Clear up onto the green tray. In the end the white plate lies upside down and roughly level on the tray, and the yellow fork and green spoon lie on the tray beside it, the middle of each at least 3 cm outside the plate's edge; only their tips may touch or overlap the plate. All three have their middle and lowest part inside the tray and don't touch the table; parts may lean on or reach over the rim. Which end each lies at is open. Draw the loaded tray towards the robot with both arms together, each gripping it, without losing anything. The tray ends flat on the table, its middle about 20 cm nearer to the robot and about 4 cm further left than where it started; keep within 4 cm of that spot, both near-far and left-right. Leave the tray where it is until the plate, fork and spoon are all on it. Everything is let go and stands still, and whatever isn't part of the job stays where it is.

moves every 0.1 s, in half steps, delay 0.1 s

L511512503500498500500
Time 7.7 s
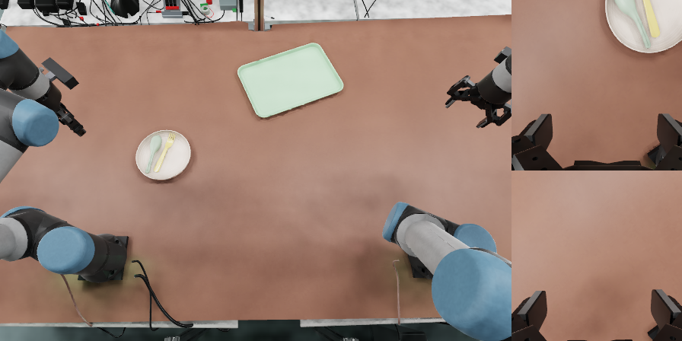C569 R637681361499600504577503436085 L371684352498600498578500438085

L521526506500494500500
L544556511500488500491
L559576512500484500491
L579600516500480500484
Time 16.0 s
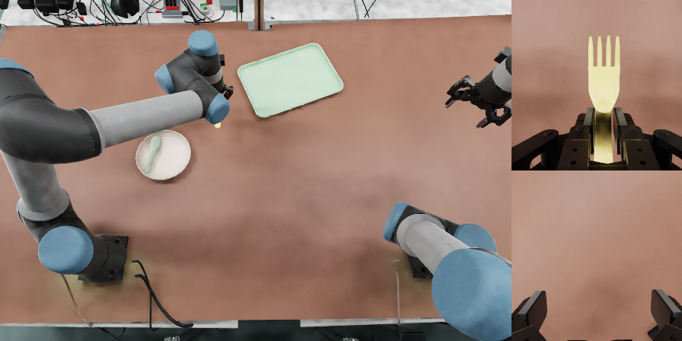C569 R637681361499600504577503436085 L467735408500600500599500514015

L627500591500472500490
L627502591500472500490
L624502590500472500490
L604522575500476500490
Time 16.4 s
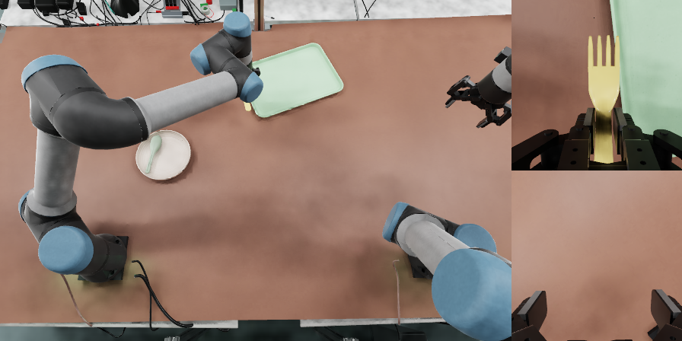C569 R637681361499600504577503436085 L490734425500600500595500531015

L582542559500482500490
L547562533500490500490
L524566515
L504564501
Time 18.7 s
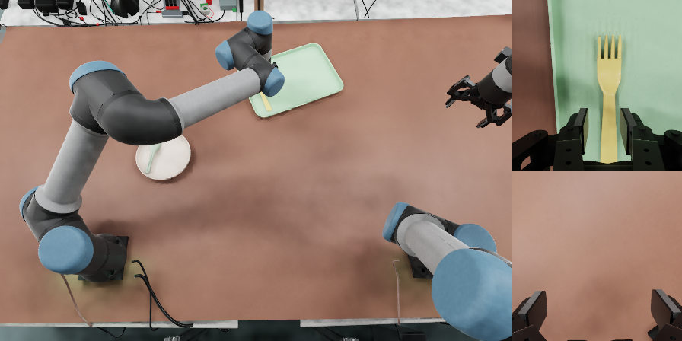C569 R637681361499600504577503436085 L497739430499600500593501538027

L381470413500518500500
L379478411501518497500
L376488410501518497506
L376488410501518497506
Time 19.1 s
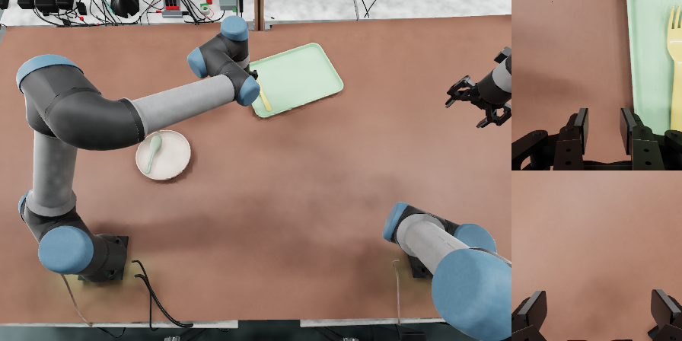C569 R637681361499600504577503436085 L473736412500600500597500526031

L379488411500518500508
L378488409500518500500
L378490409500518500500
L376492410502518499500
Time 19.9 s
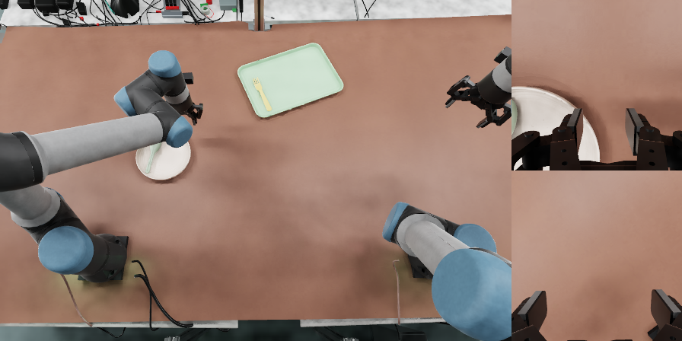C569 R637681361499600504577503436085 L431734380499600500600501504037

L379492413500518500507
L382492414501518497500
L400494425501514497500
L414496436502512499500
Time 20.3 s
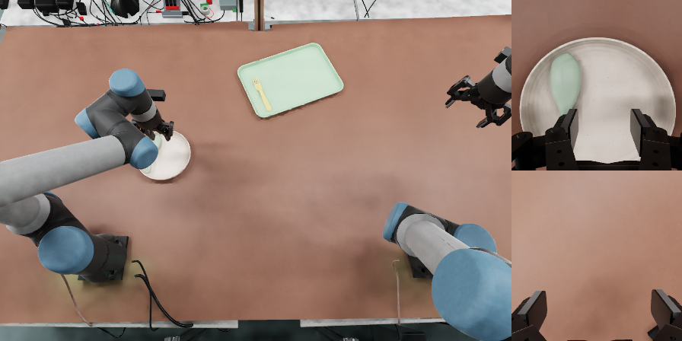C569 R637681361499600504577503436085 L408733364500600500600500493043

L441496456500508500500
L456498468500508500500
L479498486
L489500493
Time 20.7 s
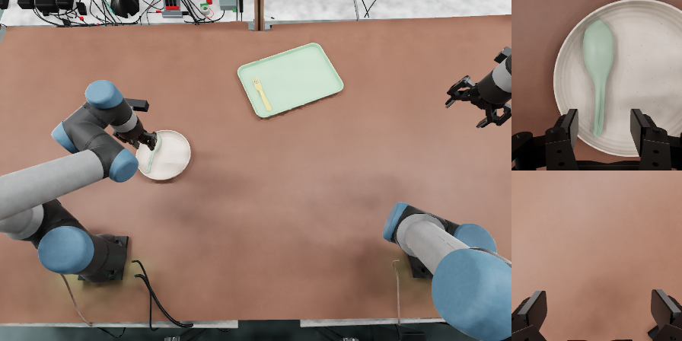C569 R637681361499600504577503436085 L402732359500600500599500488043

hold
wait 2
L498514501
L499530504
L501556508500498500487
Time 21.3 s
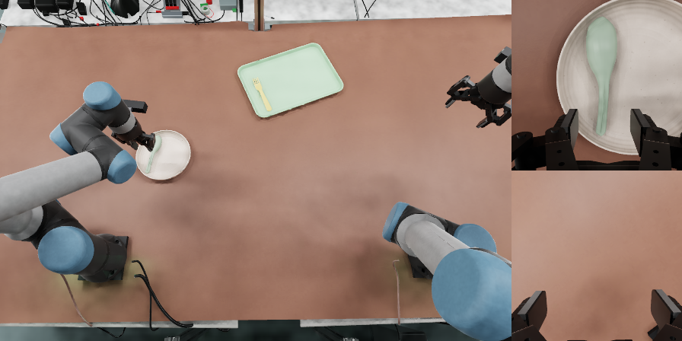C569 R637681361499600504577503436085 L401734359500600500599500488043

L504570511500498500487
L502570508500498500487
L501562504
L498546501
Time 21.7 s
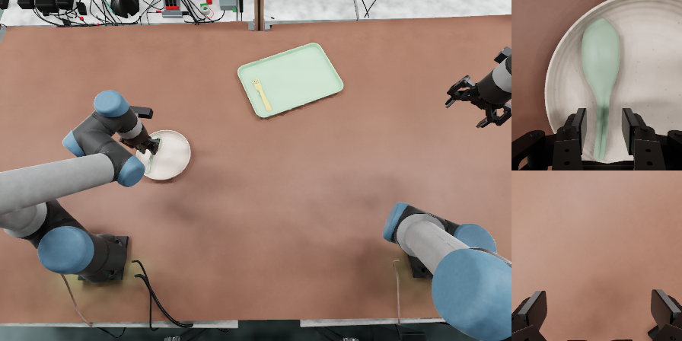C569 R637681361499600504577503436085 L402747360500600500599500489029

L498540501
L500520500
L499510498
hold
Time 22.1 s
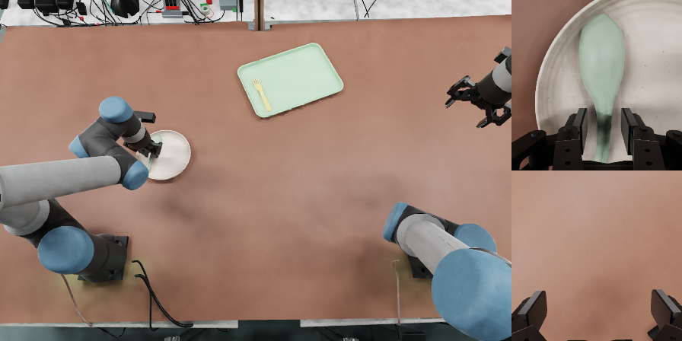C569 R637681361499600504577503436085 L402751360500600500599500489029

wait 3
L500502500
L500504500
L500506500
L500508500
L500508500
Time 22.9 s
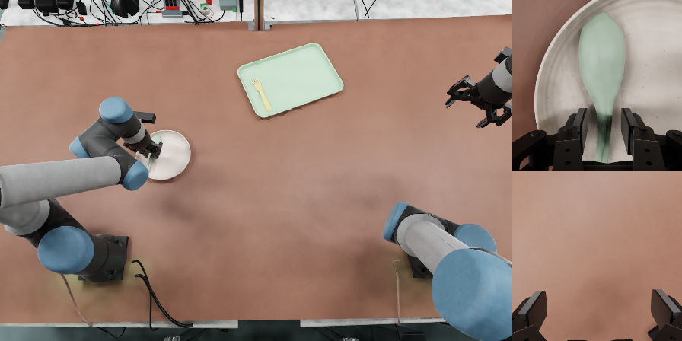C569 R637681361499600504577503436085 L402752360500600500599500489029

L500508500
L500506500
L500506500
L500504500
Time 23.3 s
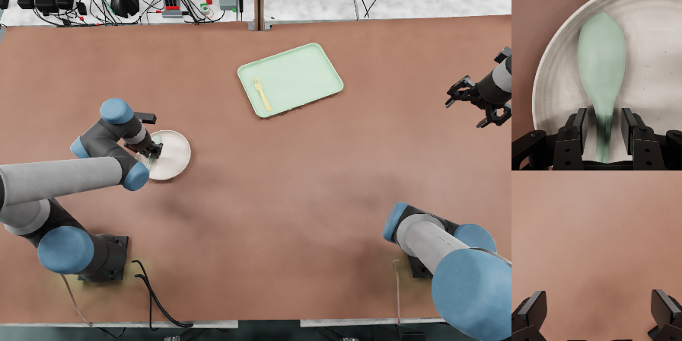C569 R637681361499600504577503436085 L402752361500600500599500489029

hold
L499502498500500500471
L499502498500500500471
L500502500500500500473
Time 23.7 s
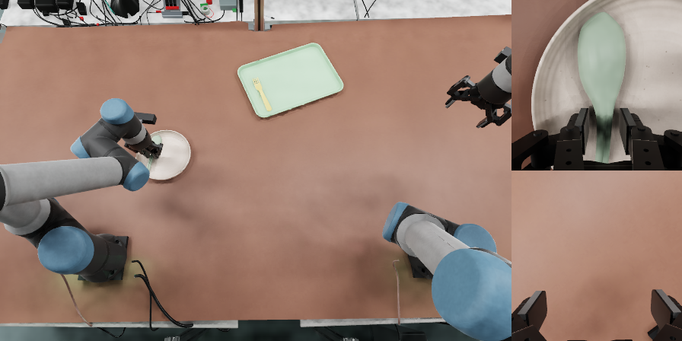C569 R637681361499600504577503436085 L402753360500600500599500489014

L500500500500500500486
L500500500500500500486
L500500500500500500486
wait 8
L500482500
L500466500
L508426506
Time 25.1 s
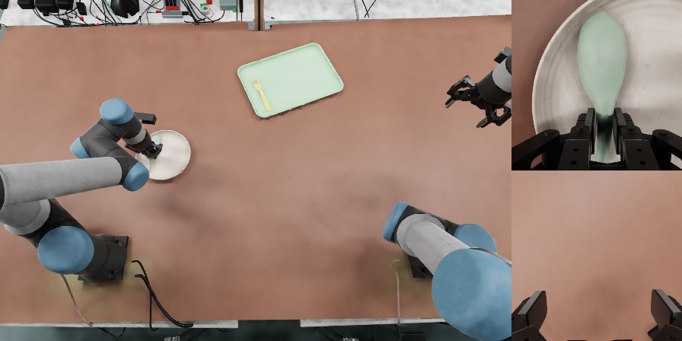C569 R637681361499600504577503436085 L402749360500600500599500489014

L516400511500498500490
L559410540500492500490
L596442561500486500490
L627478581500484500490
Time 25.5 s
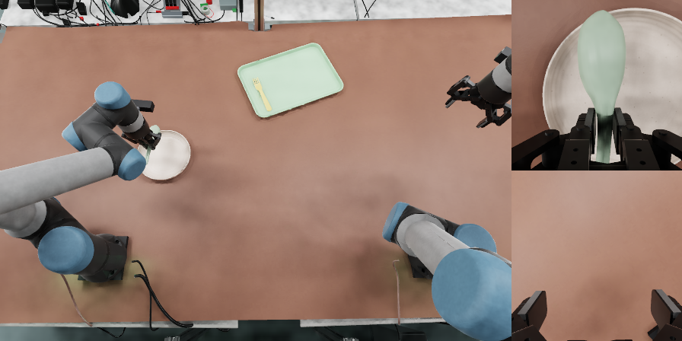C569 R637681361499600504577503436085 L413736368500600500600500495014

L629488580502484499490
L630496582502484499490
L629496580500482500490
L630496582500482500490
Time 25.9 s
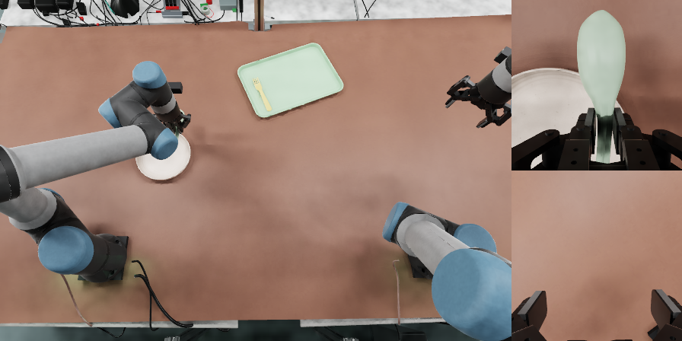C569 R637681361499600504577503436085 L434735381500600500600500504014

L630498582500484500490
L629498580500484500490
L629498580500484500490
L629498580500482500490
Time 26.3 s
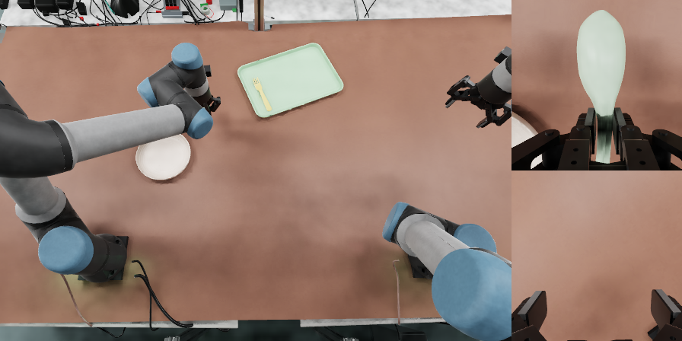C569 R637681361499600504577503436085 L460734398500600500599500516014

L627498581500484500490
L627498581500484500490
L629498580500484500490
L629498580500484500490
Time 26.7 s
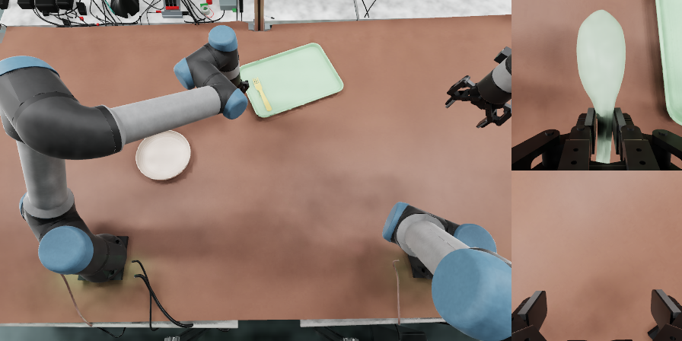C569 R637681361499600504577503436085 L483734413500600500596500526014

L629498580500484500490
L627500579500484500490
L624502577500484500490
L600522562500486500490
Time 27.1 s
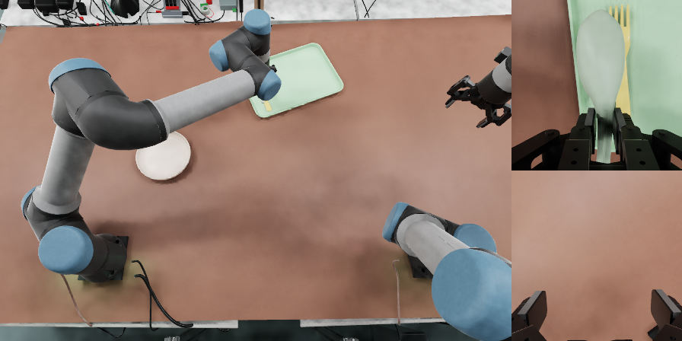C569 R637681361499600504577503436085 L506734427500600500593500536014

L576542547500490500490
L538560521
L520564508
L504560499
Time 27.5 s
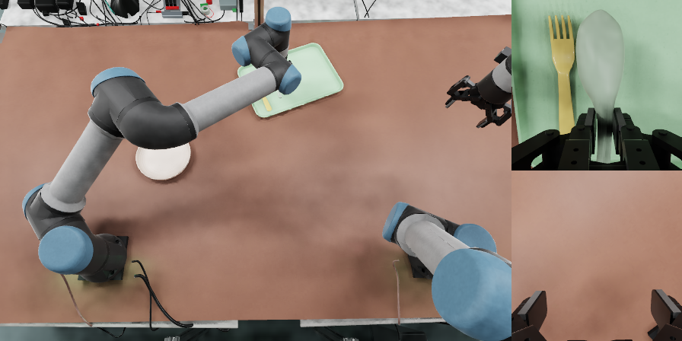C569 R637681361499600504577503436085 L513744432500600500592500539014

L502552499
L502536499
L499528498
L499520498
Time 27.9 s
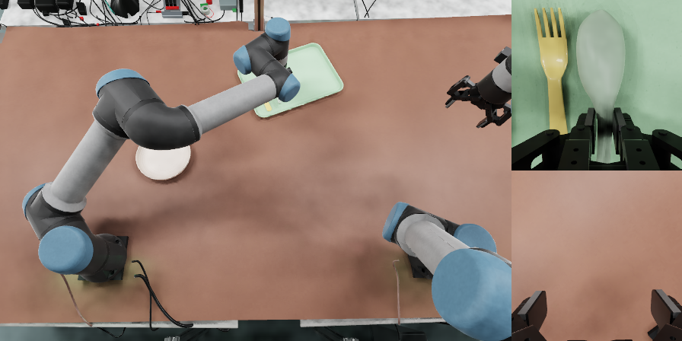C569 R637681361499600504577503436085 L513750432500600500592500539014

L499518498
L502512499500500500514
L502506499500500500512
L500504500500500500512
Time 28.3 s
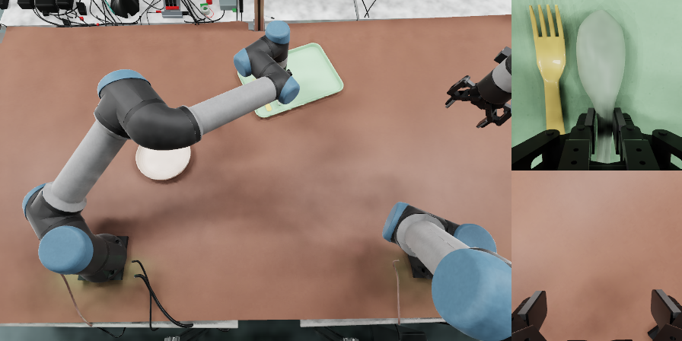C569 R637681361499600504577503436085 L513752432500600500592500539023

L500502500
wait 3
L499484498
L499468498
L497428497498498501500
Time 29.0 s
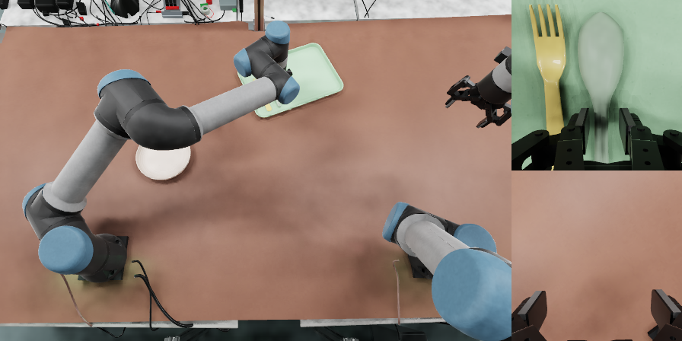C569 R637681361499600504577503436085 L513751431500600500592500539026

L495396497
L452396482495486504500
L411418466492476507500
L374452450487466511500
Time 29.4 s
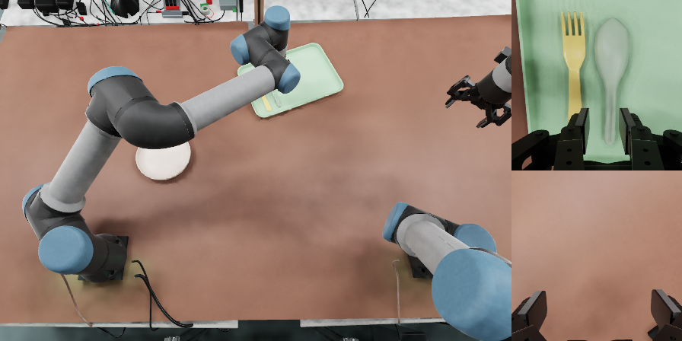C569 R637681361499600504577503436085 L503736427496600495588506548026

L367470447487464513500
L362484444485462513500
L362486444485462513500
L362486446485462511500
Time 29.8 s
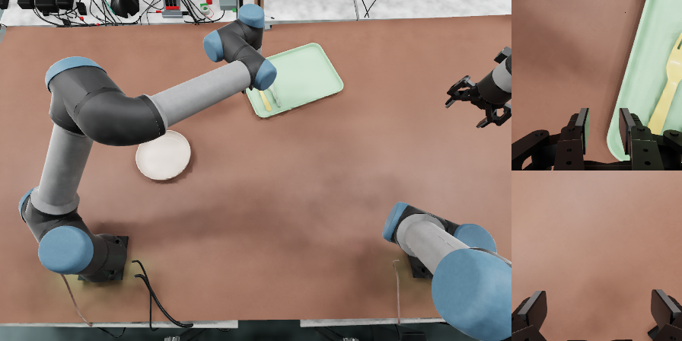C569 R637681361499600504577503436085 L478734417489598484573518565026

L362488444487462513500
L362486444487462513500
L361486442485462513500
L362488444485462511500
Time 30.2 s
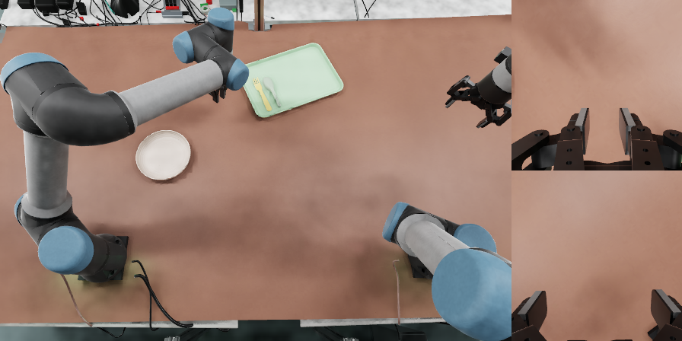C569 R637681361499600504577503436085 L456733408486596474557529577026

L362488444485462513500
L366490445487464513500
L371490447487466513500
L398506451490474508500
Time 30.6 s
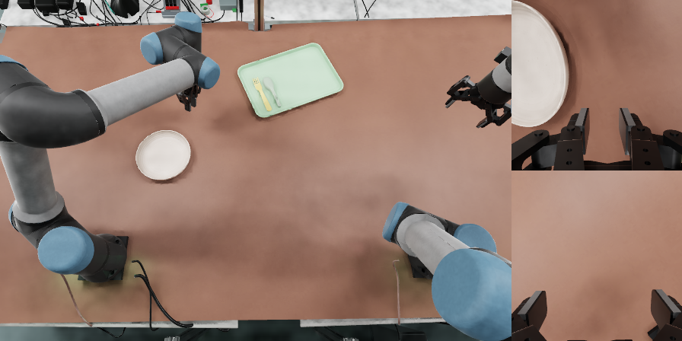C569 R637681361499600504577503436085 L432732398486592463535540585026

L423520456491480505500
L458530467497490503500
L478526478498494501500
L495514491
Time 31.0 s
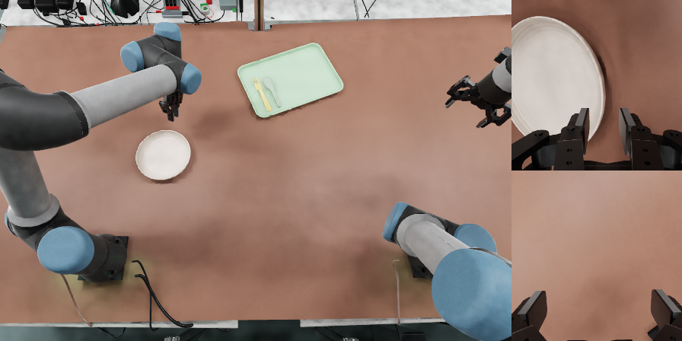C569 R637681361499600504577503436085 L421738391487590458526544586026

L499502496
hold
L500496500
L500496500
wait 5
L496512495
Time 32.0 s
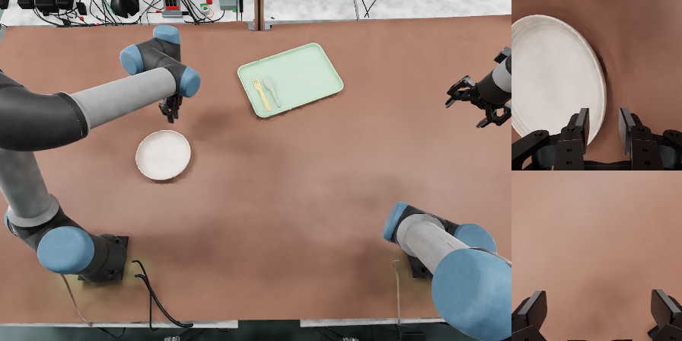C569 R637681361499600504577503436085 L421738391487590458526544586026

L494526489
L492544482
L493552477
L493550479
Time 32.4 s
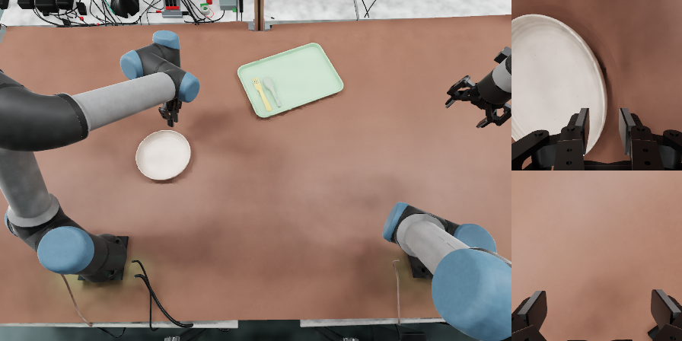C569 R637681361499600504577503436085 L420744388487590458526544586026

L496542482
L498534486
L498532486
L499520492
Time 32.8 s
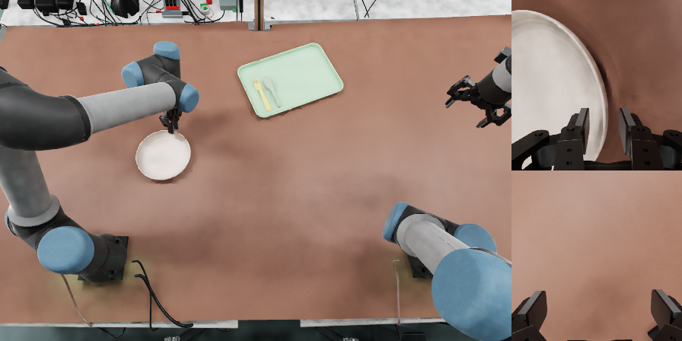C569 R637681361499600504577503436085 L419750385487590458526544586026

L501512496
L502506499
L502506499
L502504499
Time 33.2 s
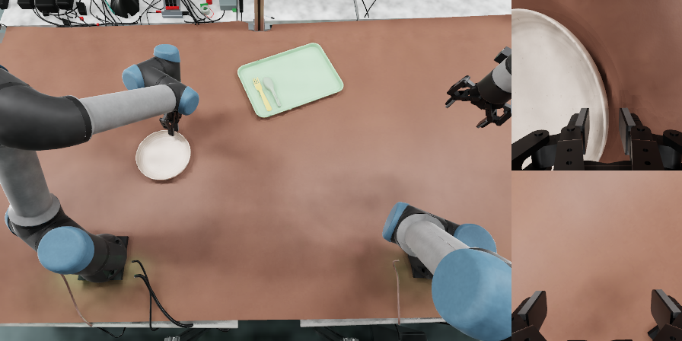C569 R637681361499600504577503436085 L419751385487590458526544586026

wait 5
L500502500
L499504498
L499506498
L499506496
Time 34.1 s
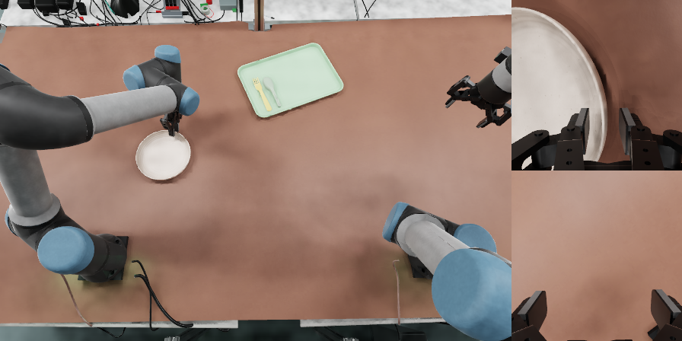C569 R637681361499600504577503436085 L419752385487590458526544586026

L499506496
L499506496
L499506496
L499506496
